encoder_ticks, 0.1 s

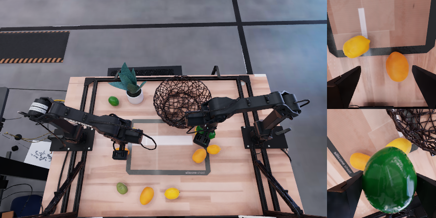R joints 4 96 86 -80 0 32, -21 -165 180, 0 -1 -100, 88 -48 0, 66. L joints -12 87 63 -63 -1 -8, -50 206 115, 3 -3 -100, -100 6 -3, 79. Camera -292 23 1014, 42 0 -91, -1 -100 -1
2097,3142,3022,1141,2046,2416,66,1917,3043,2762,1326,2033,1957,79

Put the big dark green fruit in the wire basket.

1992,3239,3158,1107,2052,2326,26,1856,3006,2692,1338,2056,1862,80
